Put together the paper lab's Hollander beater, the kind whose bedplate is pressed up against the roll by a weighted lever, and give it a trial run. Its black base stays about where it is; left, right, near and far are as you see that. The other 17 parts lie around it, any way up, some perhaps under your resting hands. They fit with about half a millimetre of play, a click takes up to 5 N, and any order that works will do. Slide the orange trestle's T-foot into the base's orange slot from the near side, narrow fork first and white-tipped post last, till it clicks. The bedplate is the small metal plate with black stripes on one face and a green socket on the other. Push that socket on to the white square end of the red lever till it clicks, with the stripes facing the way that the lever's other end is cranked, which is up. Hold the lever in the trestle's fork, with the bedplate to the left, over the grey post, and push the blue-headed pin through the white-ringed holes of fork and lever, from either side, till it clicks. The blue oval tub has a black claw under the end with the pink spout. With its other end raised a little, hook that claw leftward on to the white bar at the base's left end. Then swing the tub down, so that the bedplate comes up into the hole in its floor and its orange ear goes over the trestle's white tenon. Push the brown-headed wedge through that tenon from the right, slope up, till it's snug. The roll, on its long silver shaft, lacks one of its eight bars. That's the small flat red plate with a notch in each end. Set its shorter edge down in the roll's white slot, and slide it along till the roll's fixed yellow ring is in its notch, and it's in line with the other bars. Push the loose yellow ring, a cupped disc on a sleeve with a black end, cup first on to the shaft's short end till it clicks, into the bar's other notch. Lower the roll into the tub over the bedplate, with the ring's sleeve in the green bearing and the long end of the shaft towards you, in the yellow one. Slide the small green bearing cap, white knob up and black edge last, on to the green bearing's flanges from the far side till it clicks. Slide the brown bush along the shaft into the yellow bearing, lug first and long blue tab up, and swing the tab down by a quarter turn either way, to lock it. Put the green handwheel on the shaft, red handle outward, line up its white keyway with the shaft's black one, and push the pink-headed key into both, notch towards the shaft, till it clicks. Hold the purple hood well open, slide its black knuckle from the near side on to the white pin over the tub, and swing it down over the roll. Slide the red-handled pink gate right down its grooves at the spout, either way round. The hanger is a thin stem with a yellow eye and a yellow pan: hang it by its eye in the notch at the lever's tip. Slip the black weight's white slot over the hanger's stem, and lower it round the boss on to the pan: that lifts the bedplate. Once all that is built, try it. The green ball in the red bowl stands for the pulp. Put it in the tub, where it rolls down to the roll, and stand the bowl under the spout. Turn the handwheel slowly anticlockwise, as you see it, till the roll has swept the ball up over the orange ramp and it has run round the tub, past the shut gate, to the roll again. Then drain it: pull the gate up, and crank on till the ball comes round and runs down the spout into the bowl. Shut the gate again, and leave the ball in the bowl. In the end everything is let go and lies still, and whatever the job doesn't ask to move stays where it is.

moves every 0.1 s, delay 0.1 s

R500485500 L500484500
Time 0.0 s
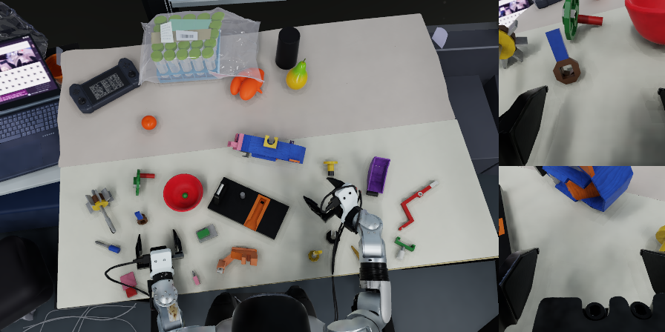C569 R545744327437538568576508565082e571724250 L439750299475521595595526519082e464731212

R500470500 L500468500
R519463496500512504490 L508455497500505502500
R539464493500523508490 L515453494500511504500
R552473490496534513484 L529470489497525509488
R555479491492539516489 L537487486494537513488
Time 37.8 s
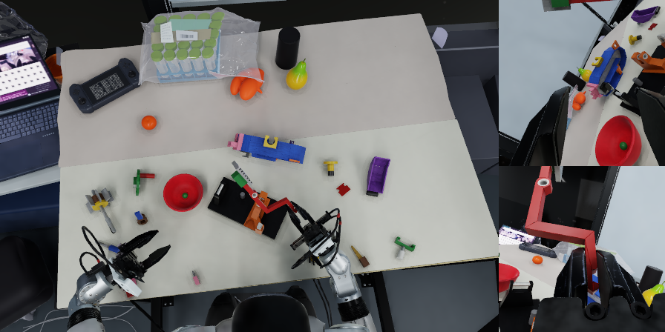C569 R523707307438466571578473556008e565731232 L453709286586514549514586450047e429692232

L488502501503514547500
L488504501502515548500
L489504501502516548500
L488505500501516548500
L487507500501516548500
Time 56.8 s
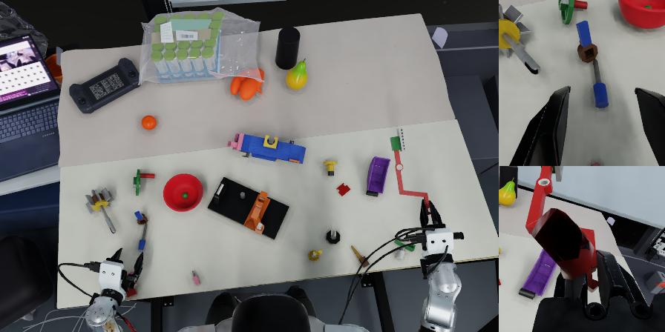C569 R599704307501511599595468502008e586708218 L427741284514547587598503482047e445715206

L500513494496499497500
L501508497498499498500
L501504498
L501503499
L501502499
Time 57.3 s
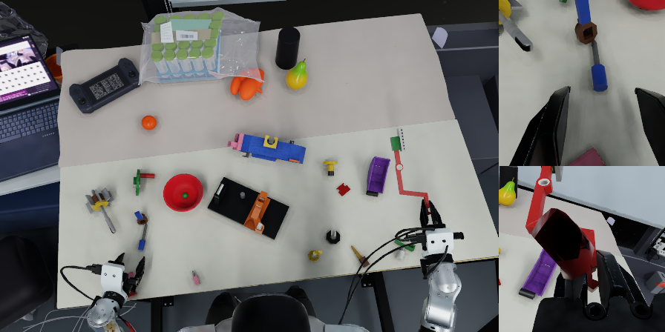C569 R599704307501511599595468502008e586708218 L428744283515549586598501483047e445715206

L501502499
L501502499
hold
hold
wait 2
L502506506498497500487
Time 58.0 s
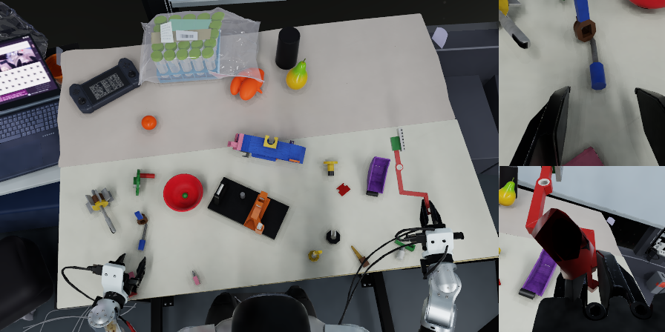C569 R599704307501511599595468502008e586708218 L428745282515549586599500483047e445716206

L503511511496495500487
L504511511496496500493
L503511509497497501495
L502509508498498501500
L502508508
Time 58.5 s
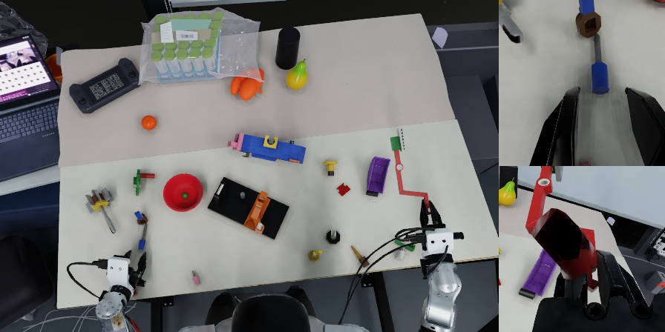C569 R599704307501511599595468502008e586708218 L429749286509553584599500489031e445718209

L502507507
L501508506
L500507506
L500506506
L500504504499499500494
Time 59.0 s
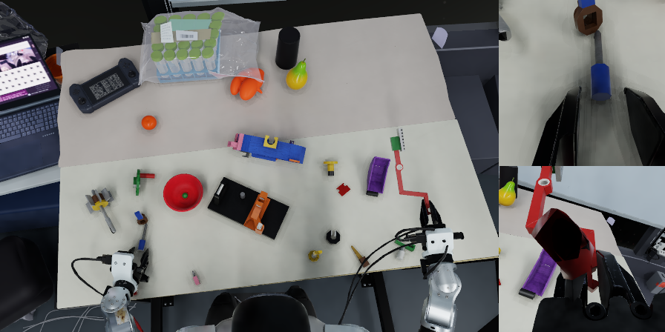C569 R599704307501511599595468503008e586708218 L429753289509554584599500489031e445719211

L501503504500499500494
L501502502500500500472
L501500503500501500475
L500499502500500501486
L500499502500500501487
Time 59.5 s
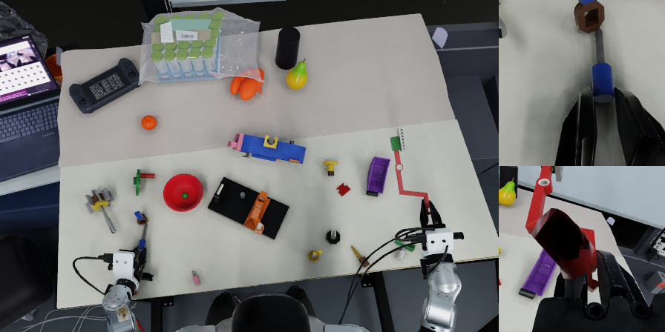C569 R599704307501511599595468503008e585708218 L429753289509554583599500490015e445720212

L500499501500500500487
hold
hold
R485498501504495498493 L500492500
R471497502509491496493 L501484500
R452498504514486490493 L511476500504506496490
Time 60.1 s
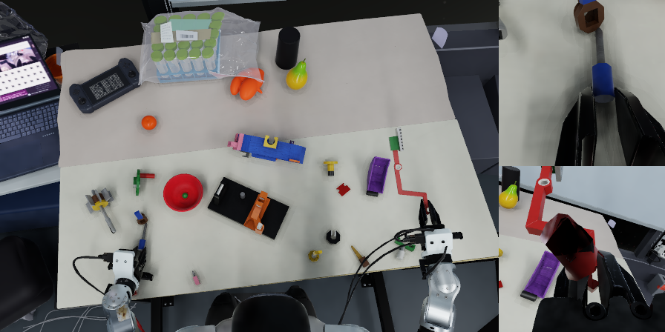C569 R595703307497506600594467505008e584710219 L430751290509555583599500490015e444719212

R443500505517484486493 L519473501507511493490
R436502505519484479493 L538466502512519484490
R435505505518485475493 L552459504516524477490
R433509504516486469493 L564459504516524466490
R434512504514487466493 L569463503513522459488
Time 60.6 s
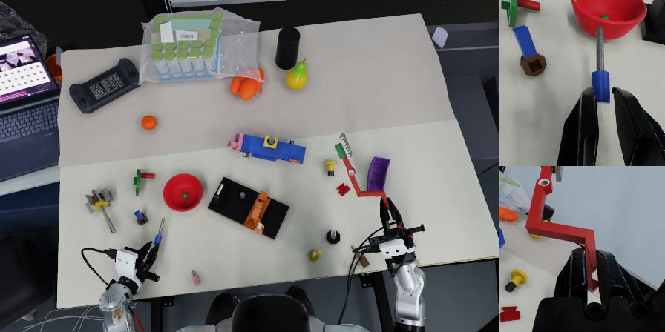C569 R570703309474485595577437511008e580718220 L446738291542534584590479463000e444719212

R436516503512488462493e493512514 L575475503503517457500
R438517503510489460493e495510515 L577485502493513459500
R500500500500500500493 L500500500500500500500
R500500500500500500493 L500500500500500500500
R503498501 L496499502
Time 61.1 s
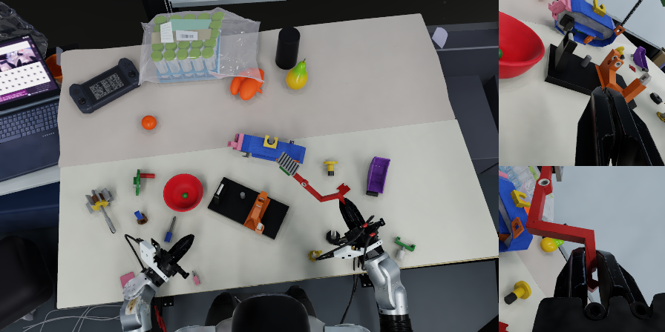C569 R557706309460486591553416510008e578721224 L462733292560515579575454452000e447724215

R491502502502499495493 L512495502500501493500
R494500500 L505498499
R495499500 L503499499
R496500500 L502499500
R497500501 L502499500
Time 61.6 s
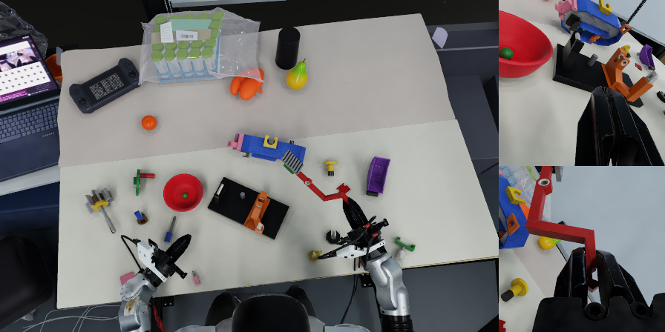C569 R555707309459486590549413509008e578721224 L465732293561512578572450451000e447723215

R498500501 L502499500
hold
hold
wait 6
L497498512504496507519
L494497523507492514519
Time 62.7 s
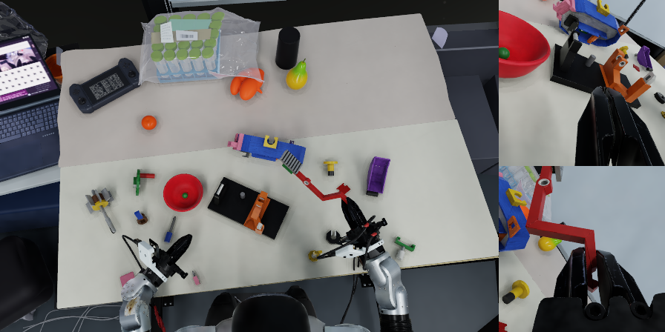C569 R555707309459486590549413509008e578721224 L465731294560511579572451451006e447724216

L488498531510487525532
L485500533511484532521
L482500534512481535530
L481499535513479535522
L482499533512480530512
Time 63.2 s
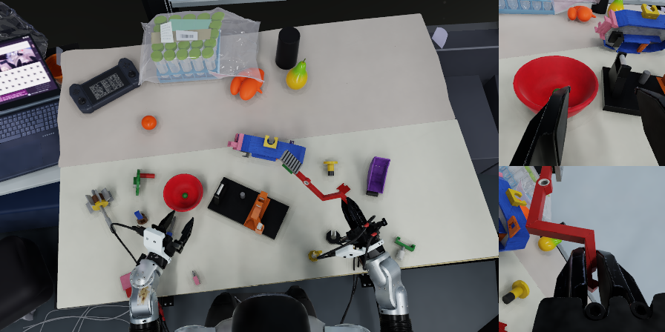C569 R555707309459486590549413509008e578721224 L458730309533518593595496468057e447727223

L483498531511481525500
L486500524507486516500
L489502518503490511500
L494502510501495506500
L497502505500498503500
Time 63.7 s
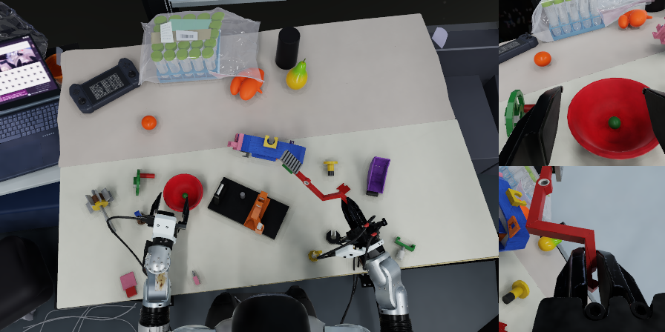C569 R555707309459486590549413509008e578721224 L453730319510514598597521487059e449729229

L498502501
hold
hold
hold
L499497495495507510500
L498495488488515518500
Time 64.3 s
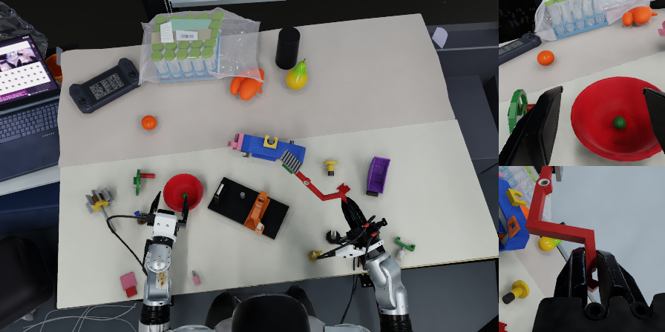C569 R555707309459486590549413509008e578721224 L453730319512516598596524484059e446726231

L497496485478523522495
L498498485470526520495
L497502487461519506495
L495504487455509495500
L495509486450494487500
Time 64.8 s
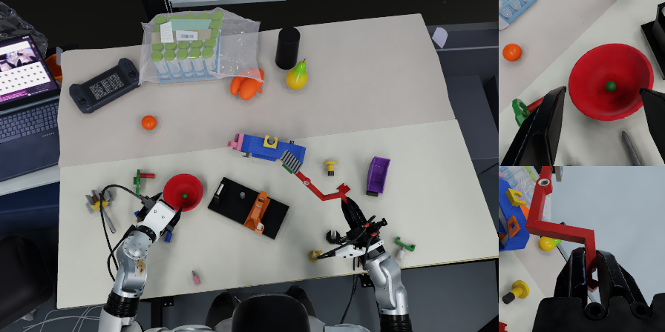C569 R555707309459486590549413509008e578721224 L453727314535560572577526441053e434707240

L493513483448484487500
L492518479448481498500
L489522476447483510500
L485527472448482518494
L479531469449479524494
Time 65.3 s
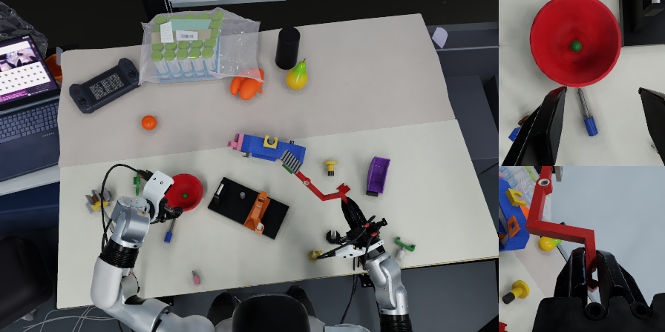C569 R555707309459486590549413509008e578721224 L454729310526594523587487453050e438689262

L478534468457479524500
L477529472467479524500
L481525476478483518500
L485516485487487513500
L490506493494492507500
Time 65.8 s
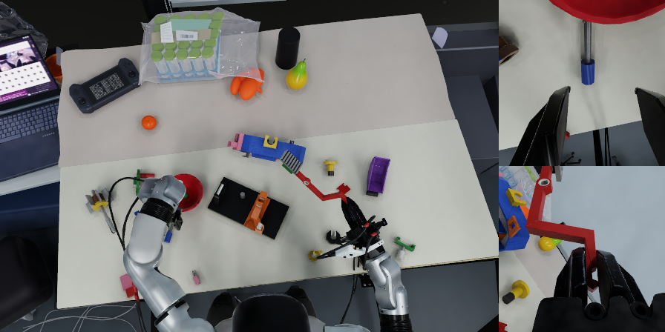C569 R555707309459486590549413509008e578721224 L449742298499597477597496478048e452683276

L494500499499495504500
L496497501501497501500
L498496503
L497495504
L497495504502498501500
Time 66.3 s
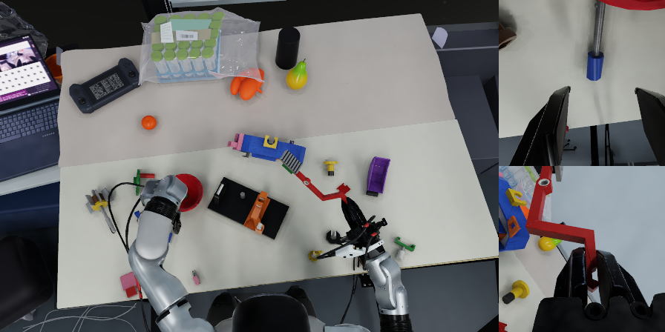C569 R555707309459486590549413509008e578721224 L448743297497597475598498480048e453683277

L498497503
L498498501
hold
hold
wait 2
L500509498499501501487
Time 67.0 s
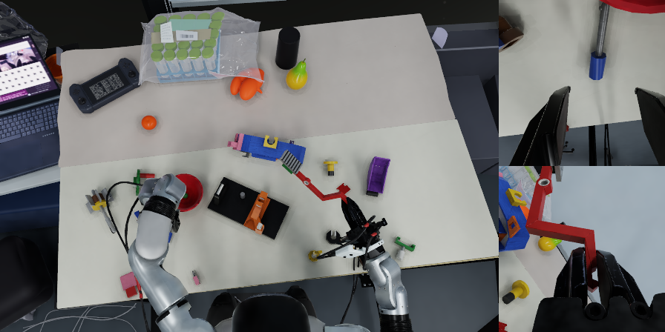C569 R555707309459486590549413509008e578721224 L447742298496597476598499481048e454683277

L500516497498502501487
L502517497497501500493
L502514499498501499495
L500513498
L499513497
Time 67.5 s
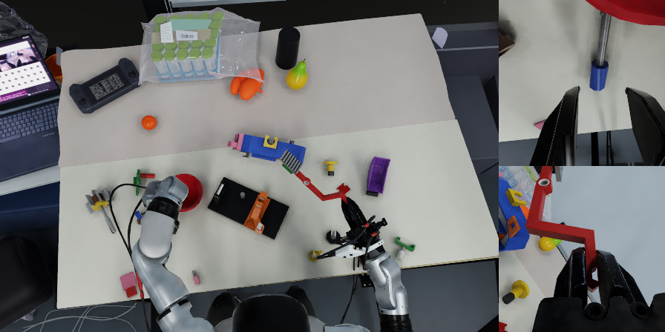C569 R555707309459486590549413509008e578721224 L447748297495596473598500480031e454686278

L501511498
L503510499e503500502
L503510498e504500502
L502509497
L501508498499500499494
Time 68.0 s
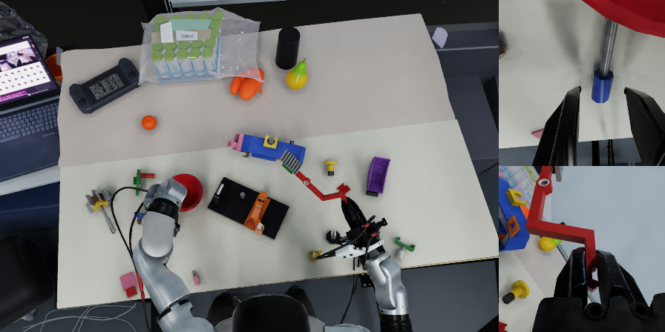C569 R555707309459486590549413509008e578721224 L447752296495596473598500479031e455688278

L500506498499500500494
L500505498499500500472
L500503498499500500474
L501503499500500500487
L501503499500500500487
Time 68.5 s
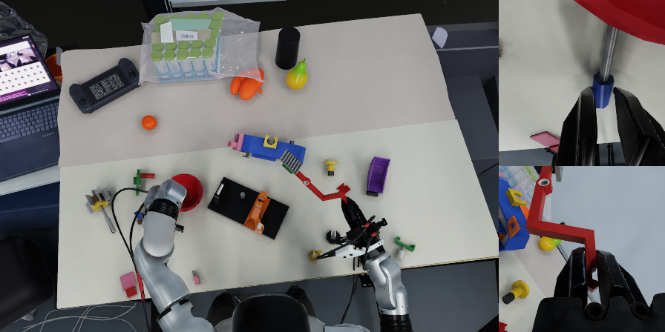C569 R555707309459486590549413509008e578721224 L446752296494596473598500479014e455688278

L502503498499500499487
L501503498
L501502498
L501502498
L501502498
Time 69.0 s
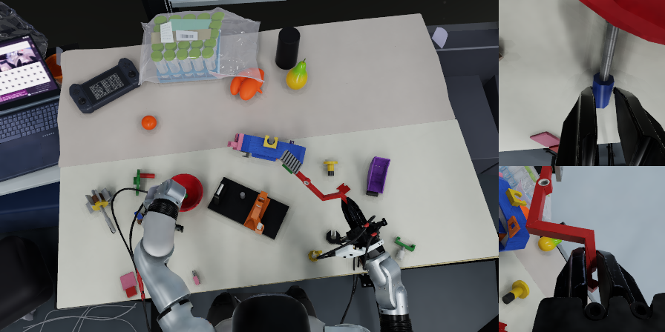C569 R555707309459486590549413509008e578721224 L446752296495596474598500480014e455688278

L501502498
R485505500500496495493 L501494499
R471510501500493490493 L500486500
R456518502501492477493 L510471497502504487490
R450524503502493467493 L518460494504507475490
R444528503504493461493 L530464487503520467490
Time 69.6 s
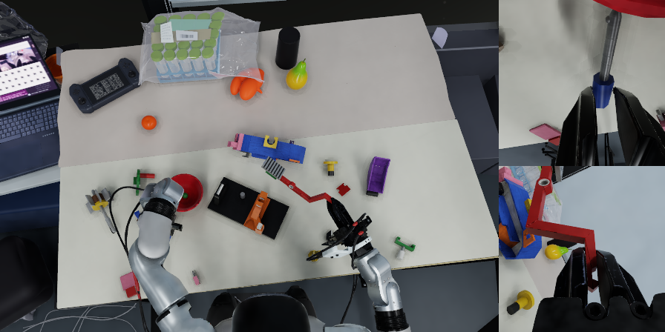C569 R542711310449494586528404510008e577722228 L448743295508597476597487479014e451683275

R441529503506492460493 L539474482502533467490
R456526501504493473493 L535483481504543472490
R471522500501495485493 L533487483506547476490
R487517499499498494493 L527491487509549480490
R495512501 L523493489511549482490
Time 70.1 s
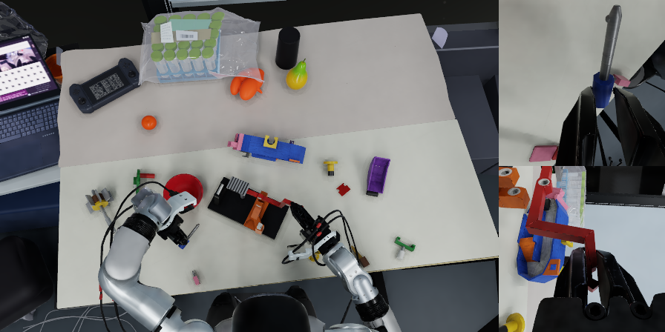C569 R524720310440509580492400505008e575725235 L463736288533589468556454431014e443675267

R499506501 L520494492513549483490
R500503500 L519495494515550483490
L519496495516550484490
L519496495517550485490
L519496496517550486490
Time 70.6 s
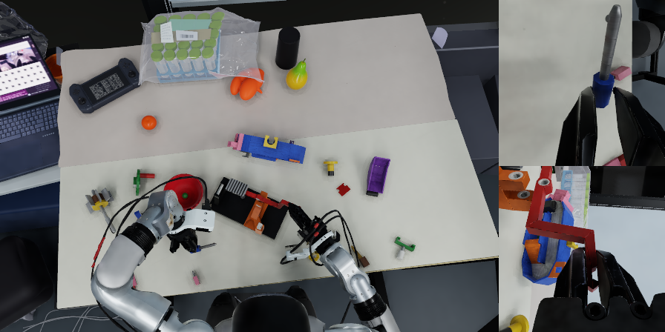C569 R524721310441509580491401505008e575725235 L470735284528588462483466408014e440675264

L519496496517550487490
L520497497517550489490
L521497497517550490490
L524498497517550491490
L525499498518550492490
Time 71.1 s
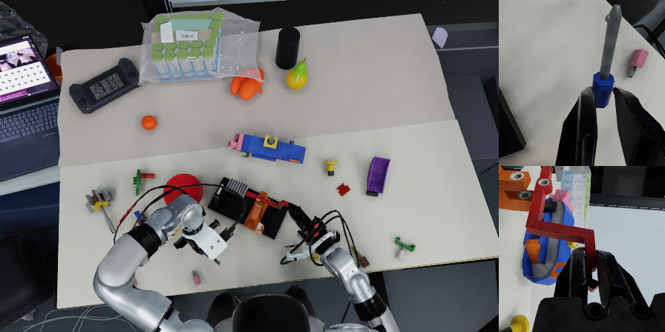C569 R524722310441509580491401505008e575725235 L476735283514594468420491441014e441676266

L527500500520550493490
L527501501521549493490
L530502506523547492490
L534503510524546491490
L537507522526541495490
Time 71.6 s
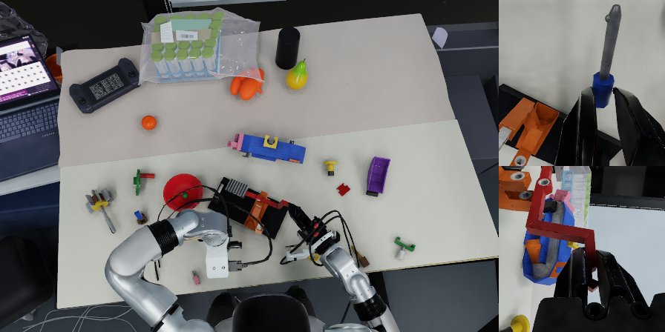C569 R524722310441510580491401505008e575725235 L487737284506599491401507510014e447678271

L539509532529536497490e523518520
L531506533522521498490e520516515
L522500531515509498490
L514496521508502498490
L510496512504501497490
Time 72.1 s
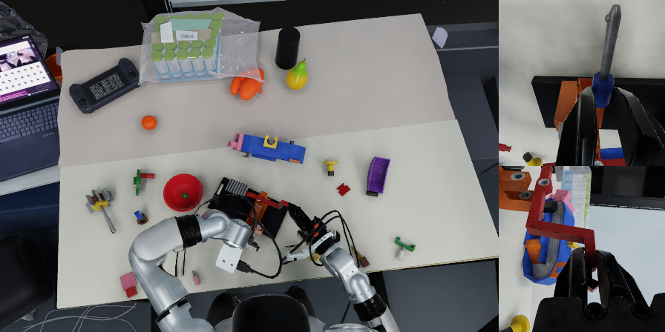C569 R524722310441510580491401505008e575725235 L497741296506599516410498543014e454683277

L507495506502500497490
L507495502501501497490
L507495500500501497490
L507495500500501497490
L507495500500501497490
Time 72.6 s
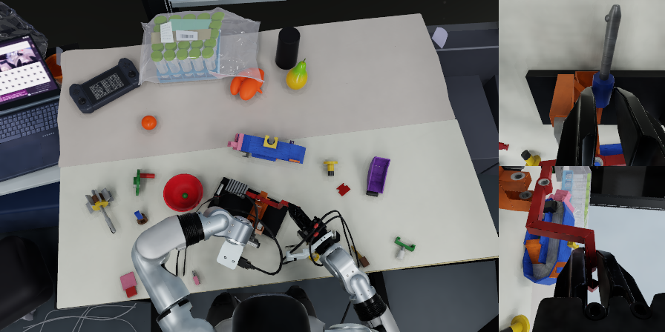C569 R524722310441510580491401505008e575725235 L498741297506598517410498544014e455683278

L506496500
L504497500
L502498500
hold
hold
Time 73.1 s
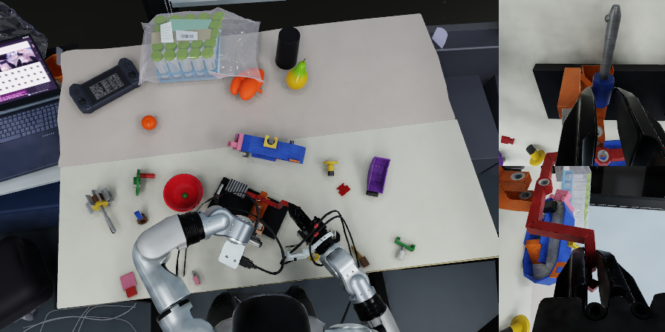C569 R524722310441510580491401505008e575725234 L499740297508598517410500544014e455683278

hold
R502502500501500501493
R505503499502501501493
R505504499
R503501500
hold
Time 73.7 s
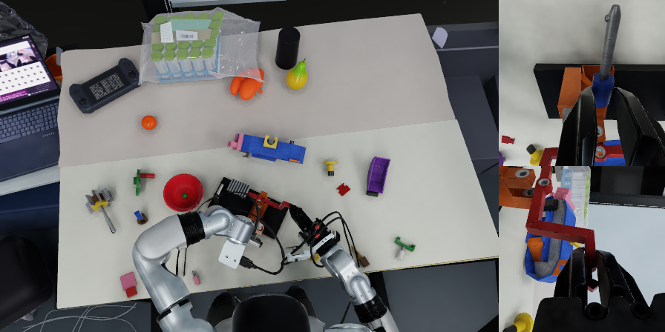C569 R525723310441508581492400504008e575725233 L499740297508598517410500544014e455683278

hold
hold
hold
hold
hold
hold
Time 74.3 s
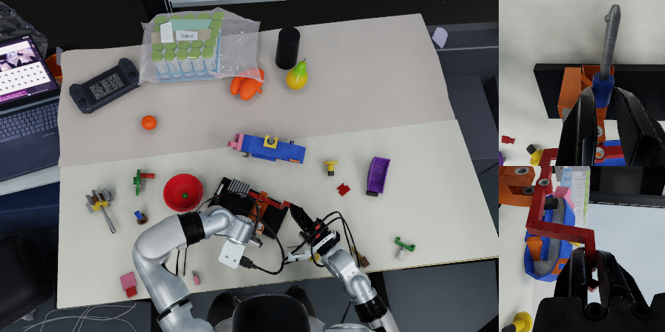C569 R526723310441508581491400503008e575725233 L499740297508598517410500544014e455683278

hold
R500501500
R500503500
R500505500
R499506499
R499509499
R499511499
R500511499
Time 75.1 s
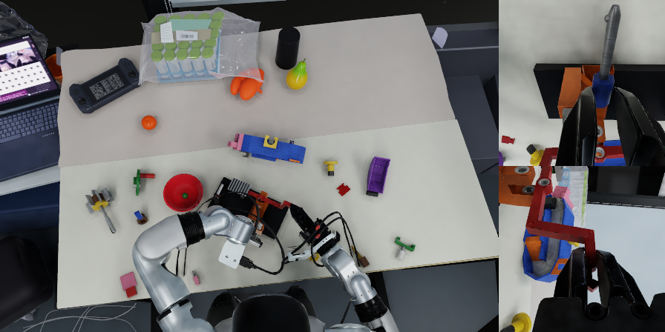C569 R525724310441506580492400502008e575725233 L499740297508598517410500544014e455683278

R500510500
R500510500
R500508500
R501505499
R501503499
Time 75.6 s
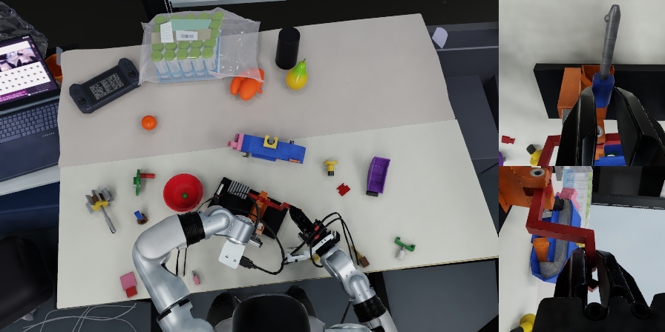C569 R525727310441507580491400502008e574725233 L499740297508598517410500544014e455683278

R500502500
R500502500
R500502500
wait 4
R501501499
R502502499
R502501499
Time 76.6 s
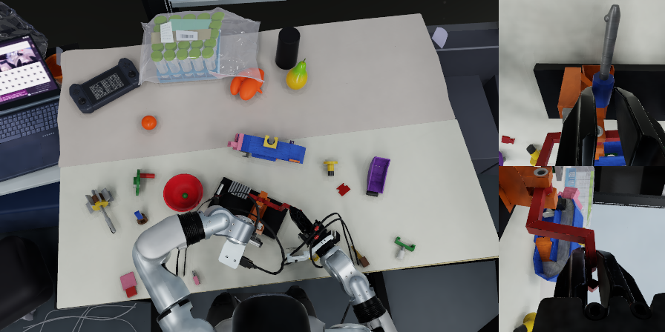C569 R526728310442508581491400504008e574725232 L499740297508598517410500544014e455683278

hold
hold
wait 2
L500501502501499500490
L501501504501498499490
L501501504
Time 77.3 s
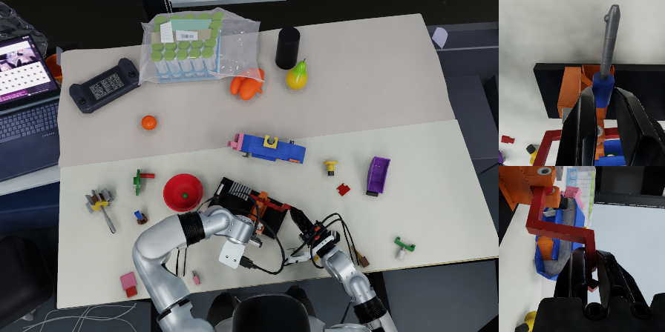C569 R526728309441508581491400503008e574725232 L499740297508598518410500543014e455683278

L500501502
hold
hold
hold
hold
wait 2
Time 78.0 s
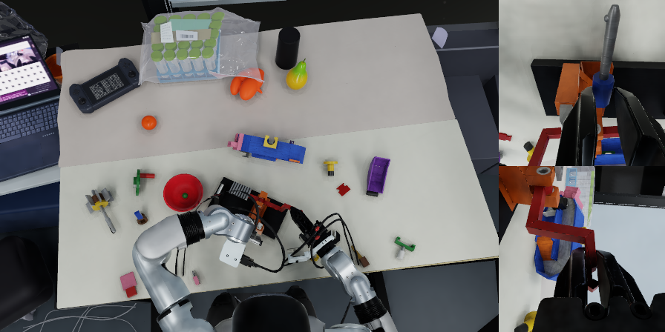C569 R526728309441508581491400503008e574725232 L499740298509598518409500542014e455683278

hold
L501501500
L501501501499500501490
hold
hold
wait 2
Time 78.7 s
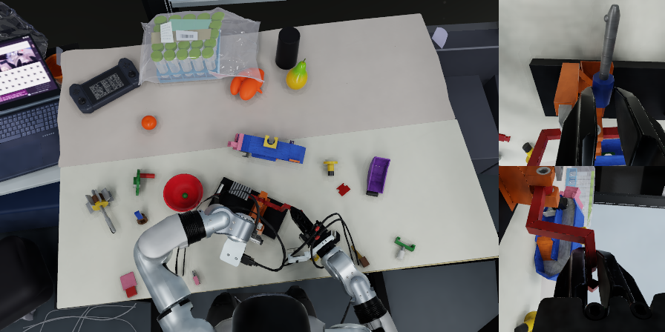C569 R526728309441508581491400503008e574725232 L499740298508598518409500542014e456683278

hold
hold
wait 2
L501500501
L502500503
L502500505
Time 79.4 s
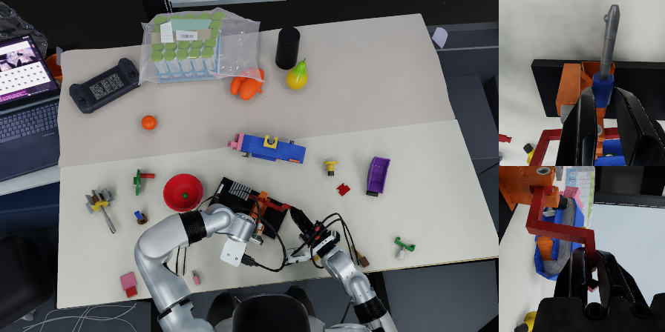C569 R526728309441508581491400503008e574725232 L500740299508598517410500543014e456683279

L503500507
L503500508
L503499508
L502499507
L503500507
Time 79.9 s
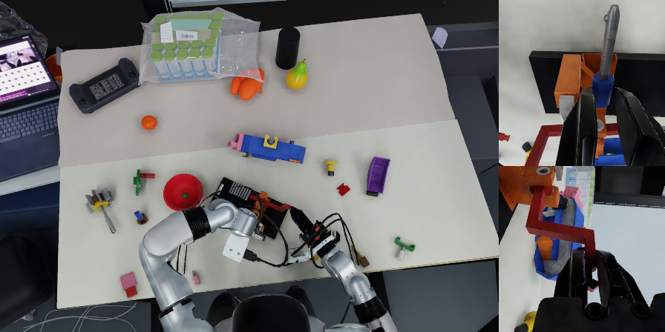C569 R526728309441508581491400503008e574725232 L501740301508598517409500542014e459683280

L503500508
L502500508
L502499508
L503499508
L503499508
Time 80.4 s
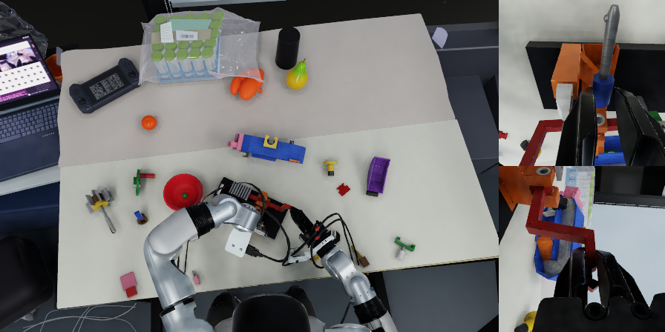C569 R526728309441508581491400503008e574725232 L503740304508598517410500543014e461683281

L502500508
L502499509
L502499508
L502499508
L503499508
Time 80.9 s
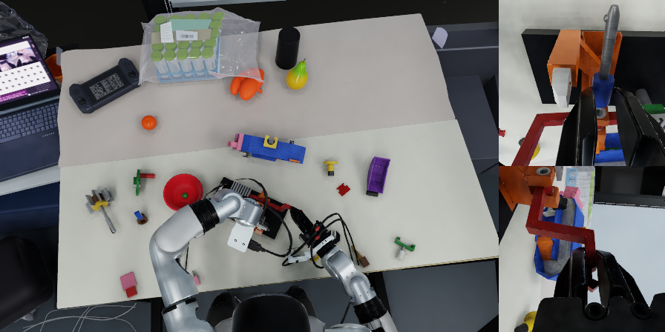C569 R526728309441508581491400503008e574725232 L504741307508598516409500543014e464683282

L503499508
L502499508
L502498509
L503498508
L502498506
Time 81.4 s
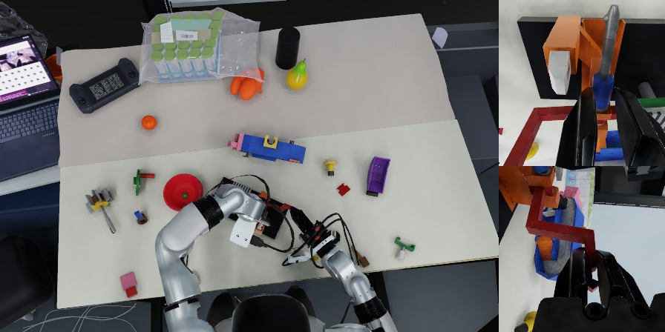C569 R526728309441508581491400503008e574725232 L505741309508598516410500543014e466683282

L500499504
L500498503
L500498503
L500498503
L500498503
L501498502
